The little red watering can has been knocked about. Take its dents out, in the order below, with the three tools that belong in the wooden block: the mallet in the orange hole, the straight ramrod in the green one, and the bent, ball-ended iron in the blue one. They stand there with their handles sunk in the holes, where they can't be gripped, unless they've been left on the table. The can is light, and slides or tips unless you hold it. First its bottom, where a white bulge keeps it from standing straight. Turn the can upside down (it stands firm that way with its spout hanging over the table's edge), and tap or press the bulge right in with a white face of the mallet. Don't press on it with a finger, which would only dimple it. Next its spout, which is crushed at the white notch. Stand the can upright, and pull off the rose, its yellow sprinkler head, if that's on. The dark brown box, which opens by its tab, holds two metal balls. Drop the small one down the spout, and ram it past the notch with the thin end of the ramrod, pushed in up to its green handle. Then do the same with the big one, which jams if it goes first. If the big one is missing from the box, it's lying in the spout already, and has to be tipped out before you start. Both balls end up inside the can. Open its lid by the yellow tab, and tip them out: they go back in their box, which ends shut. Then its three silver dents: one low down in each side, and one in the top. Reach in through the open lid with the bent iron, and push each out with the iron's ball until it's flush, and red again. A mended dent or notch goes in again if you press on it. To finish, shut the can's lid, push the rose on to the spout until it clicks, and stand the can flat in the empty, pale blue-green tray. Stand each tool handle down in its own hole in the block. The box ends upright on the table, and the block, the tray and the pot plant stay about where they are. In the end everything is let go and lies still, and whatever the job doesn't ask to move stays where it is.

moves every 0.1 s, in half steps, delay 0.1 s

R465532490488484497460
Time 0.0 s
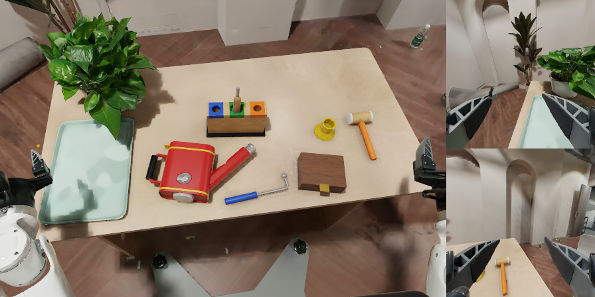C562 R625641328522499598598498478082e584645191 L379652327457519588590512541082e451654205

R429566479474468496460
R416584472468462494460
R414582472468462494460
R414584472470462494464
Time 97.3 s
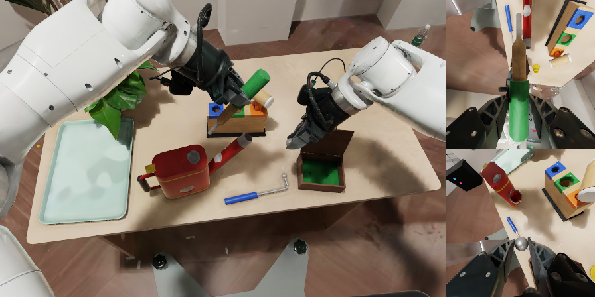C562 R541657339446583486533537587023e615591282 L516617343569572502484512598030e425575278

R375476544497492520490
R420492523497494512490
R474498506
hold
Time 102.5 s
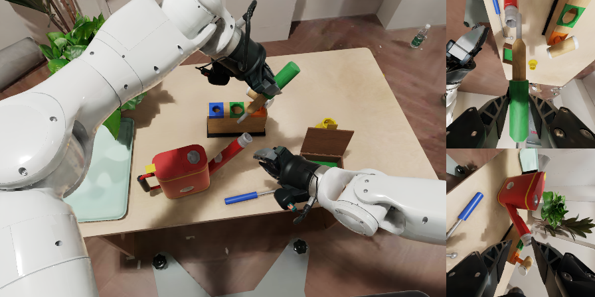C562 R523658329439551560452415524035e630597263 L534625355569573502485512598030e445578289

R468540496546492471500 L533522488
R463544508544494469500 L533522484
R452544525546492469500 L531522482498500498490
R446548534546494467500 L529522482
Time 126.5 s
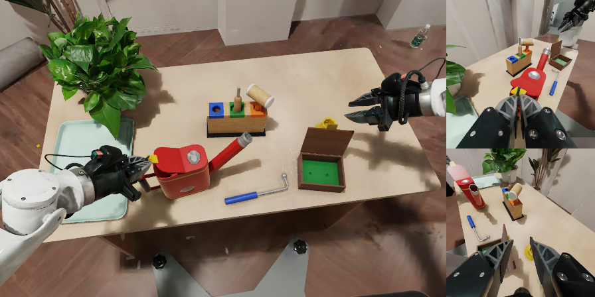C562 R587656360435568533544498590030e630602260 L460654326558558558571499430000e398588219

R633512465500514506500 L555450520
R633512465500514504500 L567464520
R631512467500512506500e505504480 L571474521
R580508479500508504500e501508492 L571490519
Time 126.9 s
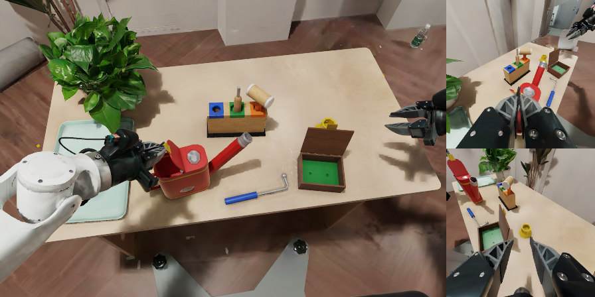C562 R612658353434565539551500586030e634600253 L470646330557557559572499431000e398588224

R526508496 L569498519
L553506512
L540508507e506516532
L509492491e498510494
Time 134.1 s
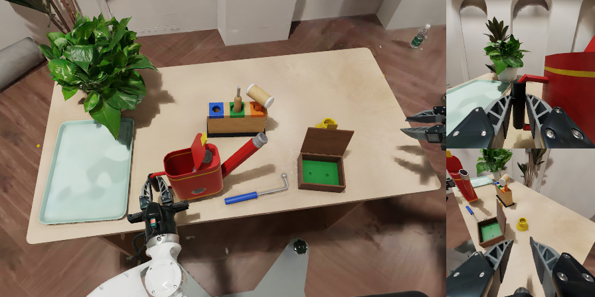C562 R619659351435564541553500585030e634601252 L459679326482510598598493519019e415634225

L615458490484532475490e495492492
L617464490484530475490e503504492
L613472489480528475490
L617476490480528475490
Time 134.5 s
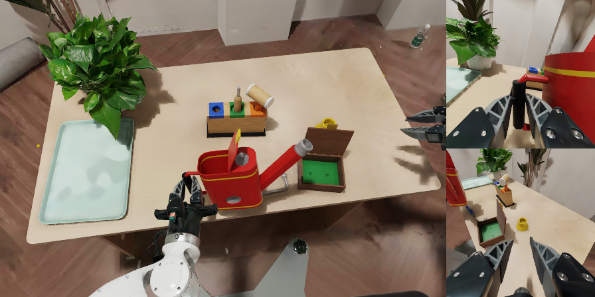C562 R619659351435564541553500585030e634601252 L484674322507526596597477499019e414632225

L617476492482528475490
L619486490480528475490
L617492492478528476490e537536518
L619498492475528478490e545542519
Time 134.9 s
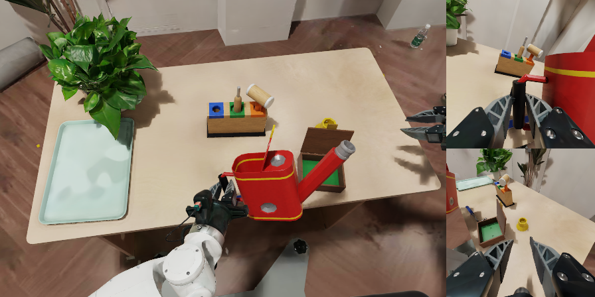C562 R619659351435564541553500585030e634601252 L511674319535541584589457484019e419637229

L613504493475524478490
L613512493475524478490
L615516494473524478490
L615524494471524482490
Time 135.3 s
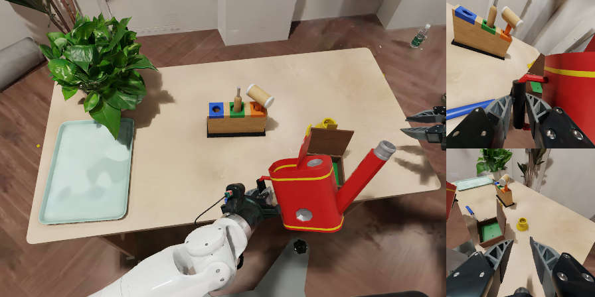C562 R619659351435564541553500585030e634601252 L532678316554550568579442479019e428644234

L615530494471524482490
L615538492471524482490e584532532
L613546489469524486490e592530530
L613552491467522486490
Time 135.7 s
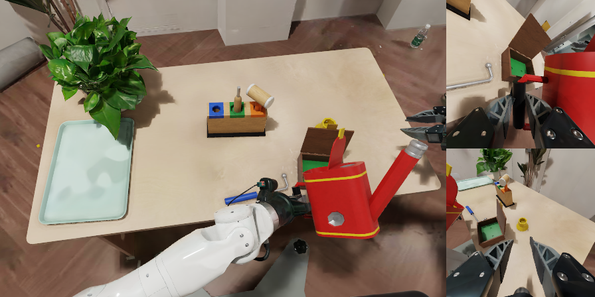C562 R619659351435564541553500585030e634601252 L556686312571555544568429481019e443650242

L613554495467522486490
L566532500480512493490
L520508505
L502496504
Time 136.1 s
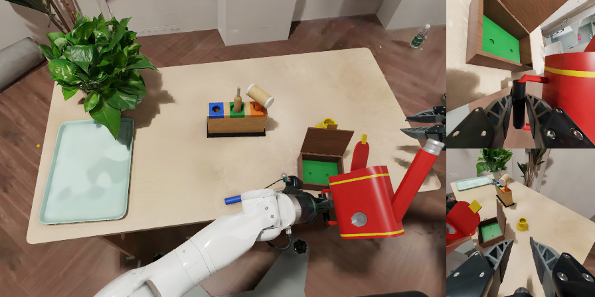C562 R619659351435564541553500585030e634601252 L573695310578557525561422487019e458653249

L504490502
L504490502
L504490502
L504492502
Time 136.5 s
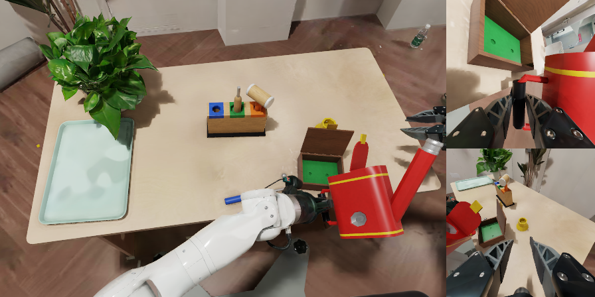C562 R619659351435564541553500585030e634601252 L573695310578557525561422487019e458652249

L502494502
L502496502
hold
hold
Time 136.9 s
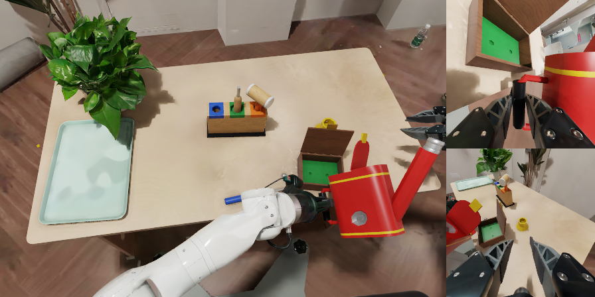C562 R619659351435564541553500585030e634601252 L573694311579556525560421487019e458652249

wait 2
L498502498490500499490
L496502494480500499490
L494502496478500499490
L494502496478500499490
L494500496482500499490
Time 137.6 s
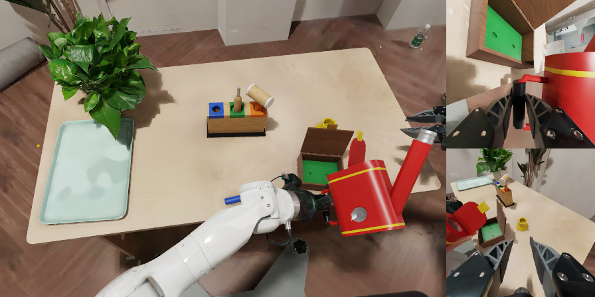C562 R619659351435564541553500585030e634601252 L573694309580558516559419499019e459652250

L496498498486500499490
L498496498488500499490
L498496498490500499490
L498496498490500499490
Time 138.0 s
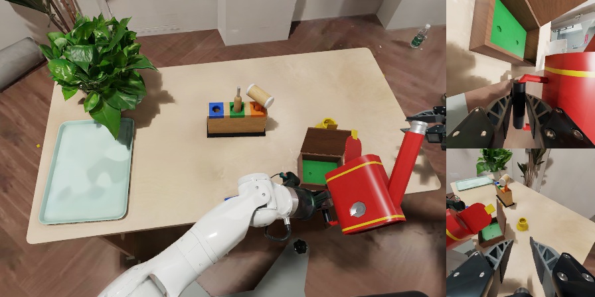C562 R619659351435564541553500585030e634601252 L572693308581558511558419506019e460652251

L498496498490502499490
L500494498490502499490
L500494498488500499490
L500494498488500499490
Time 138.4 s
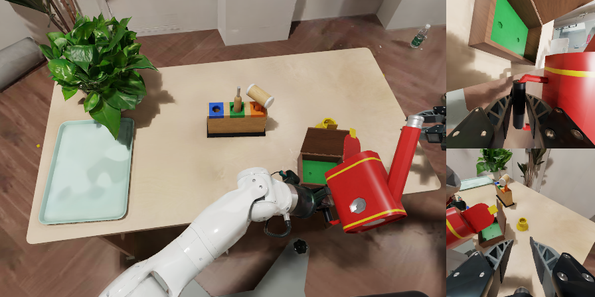C562 R619659351435564541553500585030e634601252 L573692308581558506557419513019e461652252

L498494498490500499490
L498494498490500499490
L498496498490500499490
L498494498490502499490
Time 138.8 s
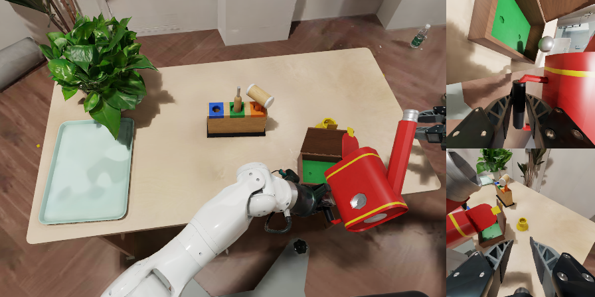C562 R619659351435564541553500585030e634601252 L573691307582557502556419519019e463652252

L498494498490502499490
L498494500490500499490e512500501
L498496498488500499490e512502499
L500498496490500499490
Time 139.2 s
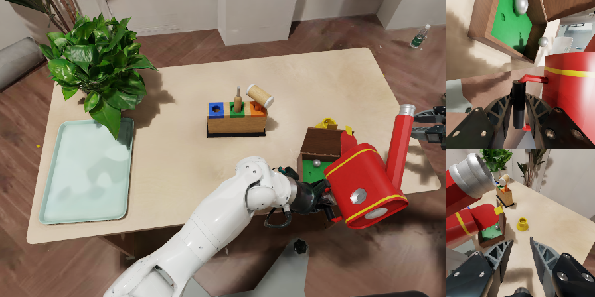C562 R619659351435564541553500585030e634601252 L573689307582557497555421525019e464651253

L498502496
hold
hold
hold
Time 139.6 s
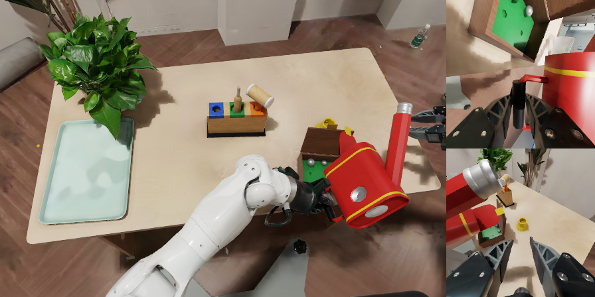C562 R619659351435564541553500585030e634601252 L573688307582556496555421528019e465651253

hold
hold
hold
hold
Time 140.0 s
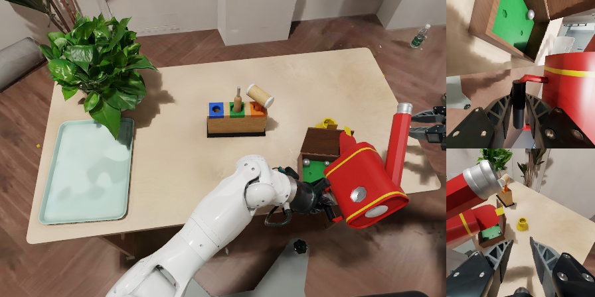C562 R619659351435564541553500585030e634601252 L573688307582557496555421528019e465651253

hold
hold
hold
hold
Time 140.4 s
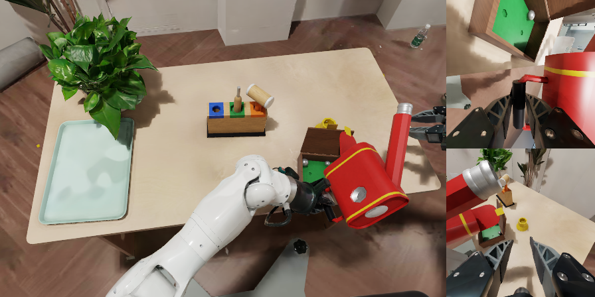C562 R619659351435564541553500585030e634601252 L573689307582557496555421528019e465651253

R500500500500500500470 L499508508524500504490
R500500500500500500470 L499518514550500507490
R500500500500500500484 L491518507558500508490
L484516507557500510490
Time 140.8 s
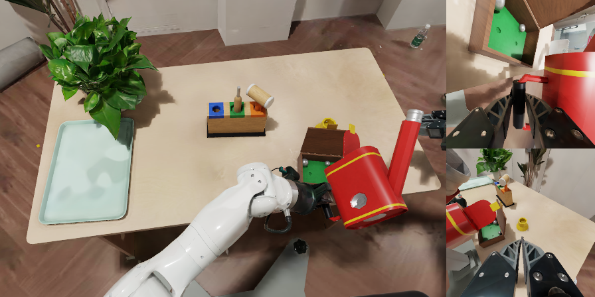C562 R619659351435564541553500585000e634600252 L572691310580559510558419509019e461652250

R481500487490510495500 L437496512549488513490
R464500476480520493500 L395476511543478515490
R454502463479522491500 L373468516543474515490e413496422
R454504461479522491500 L375466514541476517490e421490421
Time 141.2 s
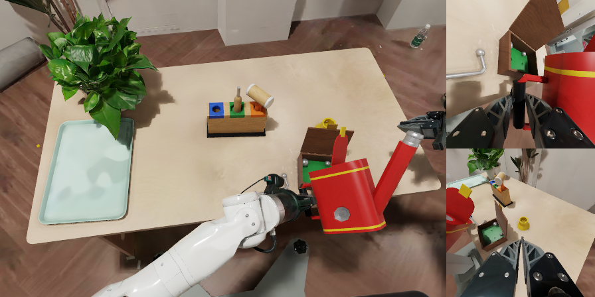C562 R614658349441569542562505578000e636596247 L556689313571558540567427487019e447652241

R455504459479522491500 L373468516539472517490
R454502463481524491500 L370468519539472519490
R454502463481524491500 L371474515537472522490
R452502463481524491500 L369474517535470522490
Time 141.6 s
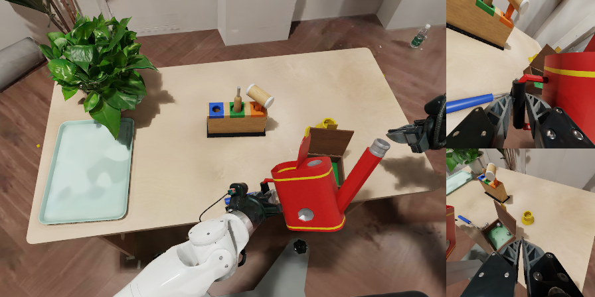C562 R605659343454579541577512563000e638589240 L529683317552551568580442482019e432648226

R452500467485524491500 L369476515535470522490e456468443
R452496469487524491500 L367478517534470524490e466470446
R452496467487526491500 L367482517530468526490
R450496469487526491500 L364482519530466528490
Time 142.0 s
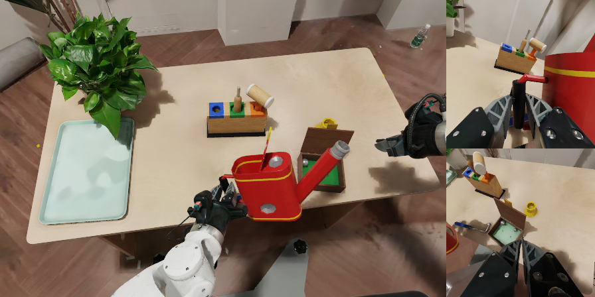C562 R596660336468586539589513544000e638587239 L501679321526538588592462489019e423642216

R450496469487526491500 L367484517530466528490
R446496472489526491500 L363490517528466528490
R446496470491526491500 L363490517526466530490e504498474
R446496472493526491500 L363490517526464530490e514508477
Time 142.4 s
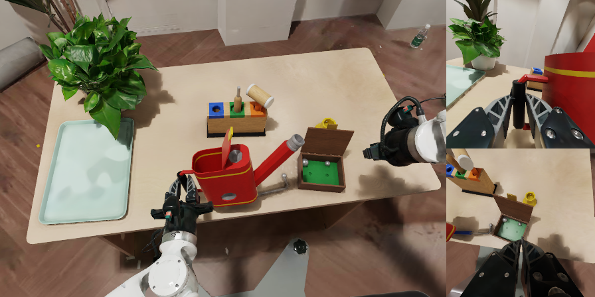C562 R588660330483592536597510521000e638590242 L474675325497521598598482507019e420638212

R446498470493526491500 L375502516522464526490
R444498472494526494500 L387512515518468523490
R442498472494526494500 L435532510511482513490
R444498470495526492500e470556560 L474544506506492504490
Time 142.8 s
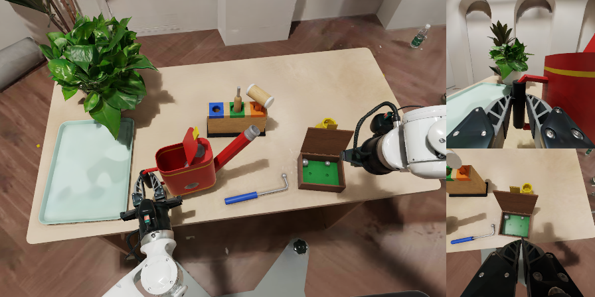C562 R579659324498594533600503498000e635597249 L450677327473505596596497527019e423640210

R459498483496512496500 L498528502
R476500494 L500506502
L502494504
L500494504
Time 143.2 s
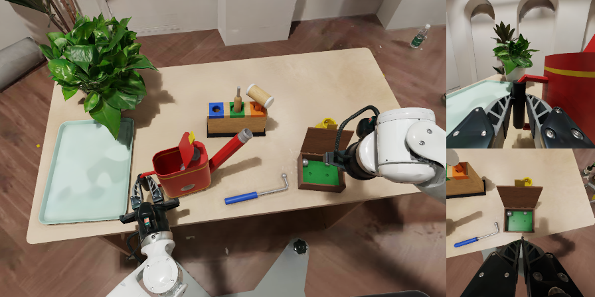C562 R573659321503595531599500490000e632603255 L448682328470504595595498530019e426643210

L502494502
L502492502
L500496502
hold
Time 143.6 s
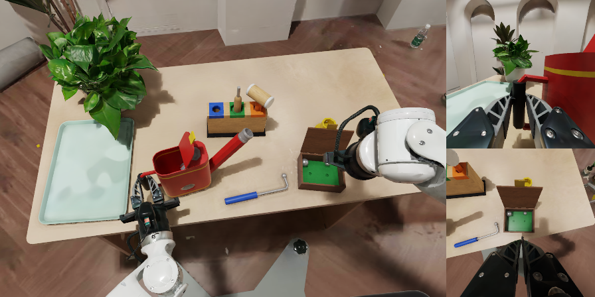C562 R573659321503595531599500490000e632603255 L448682328471503596596498529019e426643210

hold
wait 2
L500506498502502500490
L500512498504504500490
L500512498
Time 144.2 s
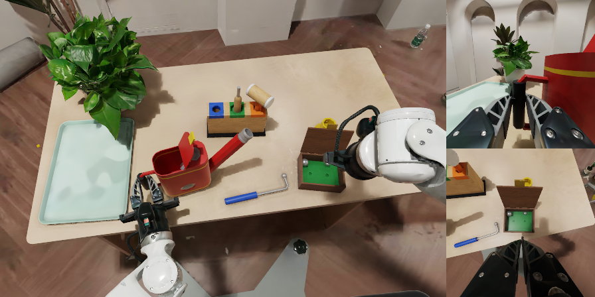C562 R573659321503595531599500490000e632603256 L448682328472501596596497529019e426643211

L500510500
L502510500
L502512500
L502512500
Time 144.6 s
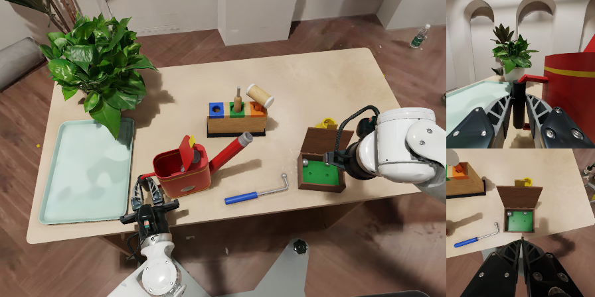C562 R573659321503595531599500490000e632603256 L448684328472501596596497528019e426643211

L502512500
L502516498
L500500500500500500490
L500500500
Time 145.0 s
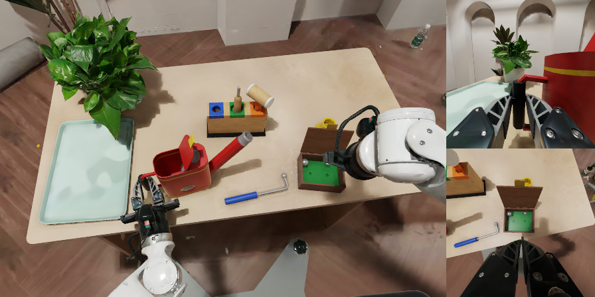C562 R573659321503595531599500490000e632603256 L448684328472499596596496528019e427644211

hold
hold
hold
R502498530
R504498558
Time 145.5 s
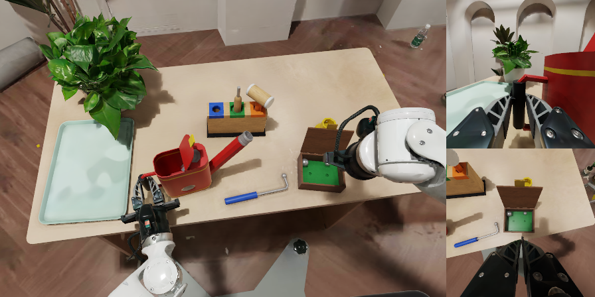C562 R573659322503595530600500490000e631604256 L448684328472500596596496528019e427644211

R503496574
R503496574e477500543
R503496574e479490545
R505490576
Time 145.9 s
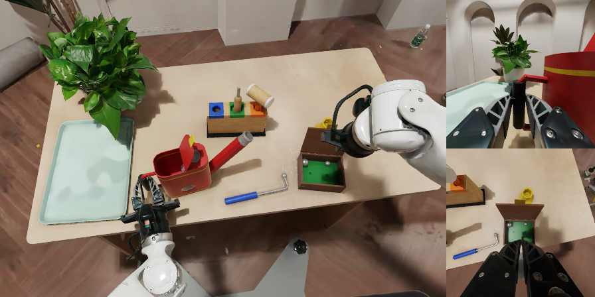C562 R574659337503595530600500490000e626606265 L448684328472500596596496528019e427644211

R503492578
R503498576
R501500574e471486542
R500518564e476484536
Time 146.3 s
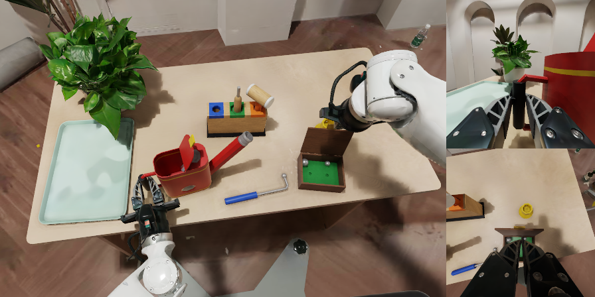C562 R575659350503595530600500490000e622607272 L448684328472500596596496528019e427644211

R506530557
R503544520
R499552490
R495532454e524490478
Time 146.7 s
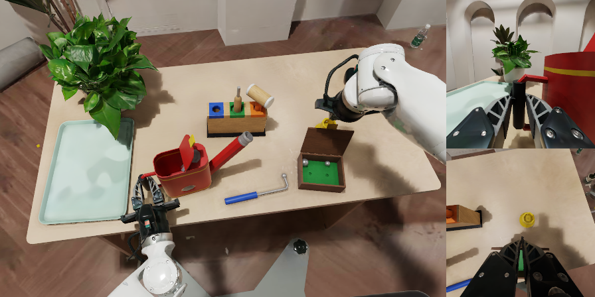C562 R575667358503595531599500490000e619606275 L448684328472500596596496528019e427644211

R495508431e536476466
R499492448
R499502448
R496514436
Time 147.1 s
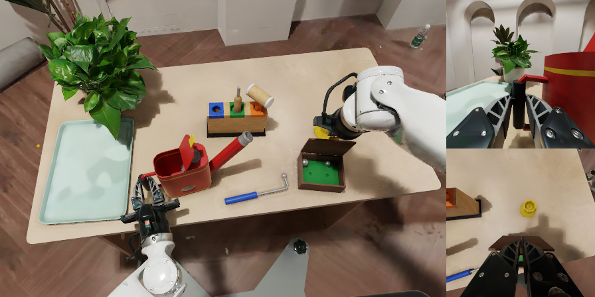C562 R574668348503595531599501490000e623604271 L448684328472500596596496528019e427644211

R498516444
R499526448
R498536444
R497534450
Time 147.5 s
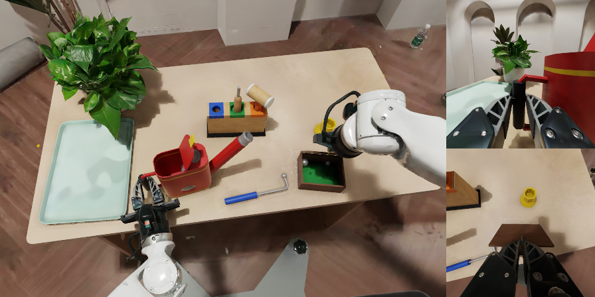C562 R573671338503595531599500490000e627604266 L448684328472500596596496528019e427644211

R499540456
R499550458
R499548460
R500542472
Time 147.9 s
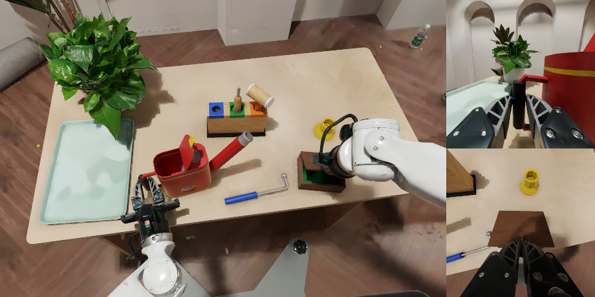C562 R572681328503595531599500490000e629605261 L448684328472500596596496528019e427644211

R499538482
R499536482
R499530486
R499522492
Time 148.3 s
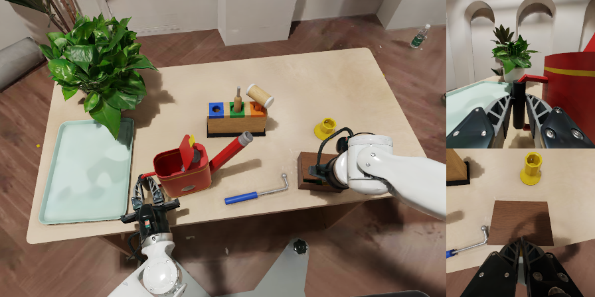C562 R572687326503595531599500490000e629606260 L448684328472500596596496528019e427644211

R500518496
R500516498
R500518496
R500518498
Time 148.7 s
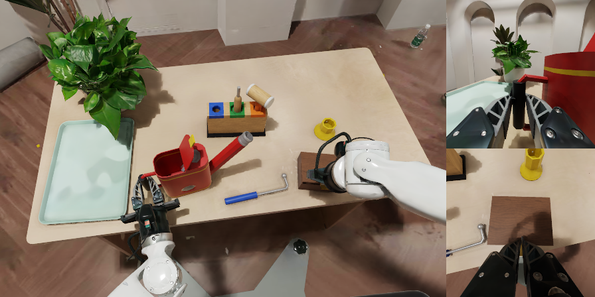C562 R572690325503595531599500490000e629607260 L448684328472500596596496528019e427644211

R500518498
R500512498
R498506498
R498506496
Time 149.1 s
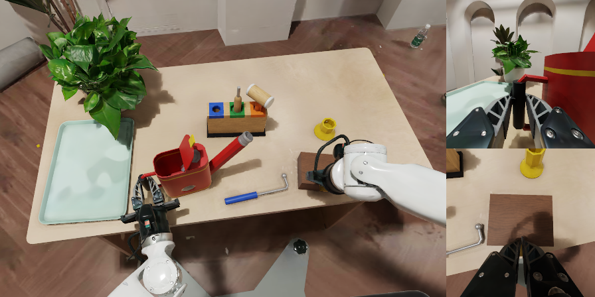C562 R572692325503595531599500490000e629608260 L448684328472500596596496528019e427644211

R500506496
R500506496
R500506496
R500506496
R500506496
R500506496
R490470495496484500530
R480434495492468499530
R472434506494456502521
R467460510496446502500
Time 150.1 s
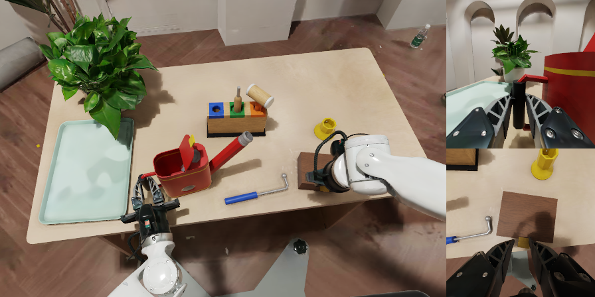C562 R569685324498597526600500507028e629606261 L448684328472500596596496528019e427644211

R468480506496442502500
R464484504494444504500
R464490502496444504500
R464494504498442506500
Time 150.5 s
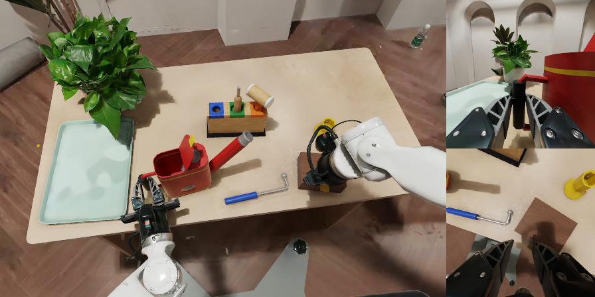C562 R562681324486597518588503548029e628604263 L448684328472500596596496528019e427644211

R468500502500442506500
R471494512504440506500
R468502506503440508500e484468529
R466514500501438510500e480470533
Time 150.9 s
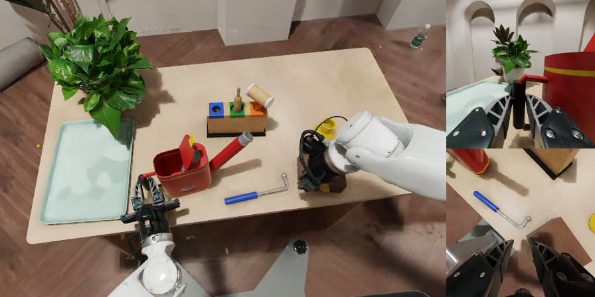C562 R554682323474596510560508580029e626596269 L448684328472500596596496528019e427644211

R470518502505440510500
R468520504507444513500
R466528498507444513500
R466534500509444515500
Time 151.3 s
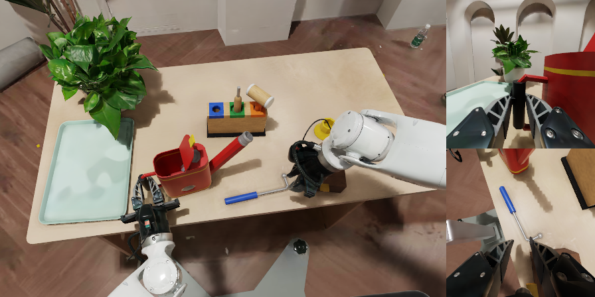C562 R546686323463593500519508598029e622593275 L448684328472500596596496528019e427644211

R466540498509444517500
R468546496509446517500
R484530495505470508500
R498512496500494500500
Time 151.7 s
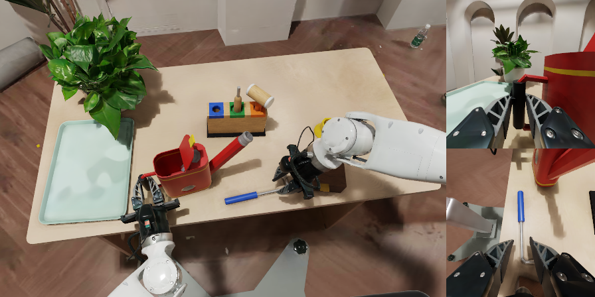C562 R539693324454588491481500598029e617595281 L448684328472500596596496528019e427644211

hold
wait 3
R494514500
R488528501
R486534499
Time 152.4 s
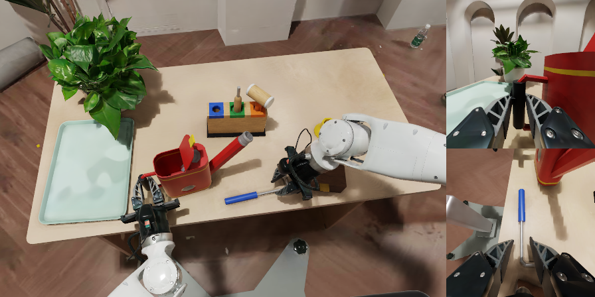C562 R538695324454588491479500598029e615596282 L448684328472500596596496528019e427644211

R488530497
R490524495
R492514495500498498500
R494510498
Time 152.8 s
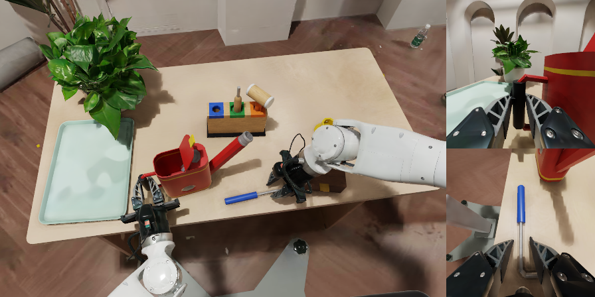C562 R536700324455589490479500598029e612599284 L448684328472500596596496528019e427644211

R494512500
R494514498
R494516496
R494516498
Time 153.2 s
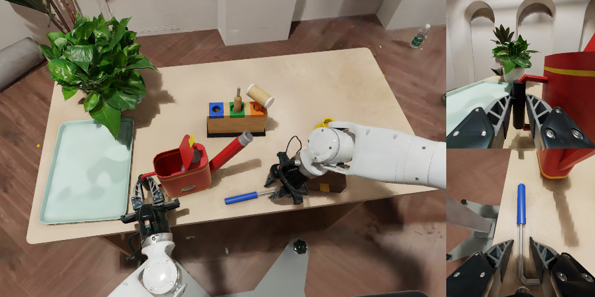C562 R535702323455589490479500598029e611600285 L448684328472500596596496528019e427644211

R496510498
R498504498
hold
hold
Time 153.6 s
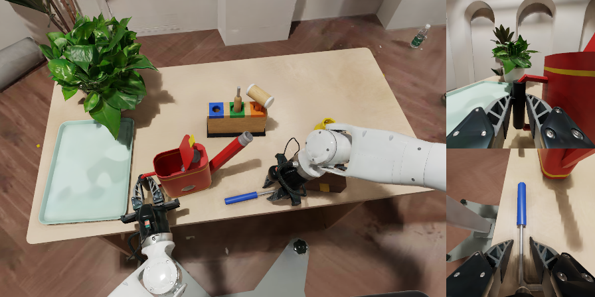C562 R534704323455589490479500598029e610601285 L448684328472500596596496528019e427644211

hold
R500500498500500500471 L500500500502500500518
R500500500500500500471 L500500500502500500518
R500500500500500500484 L500500500500500500514
R500500500500500500495 L502496500
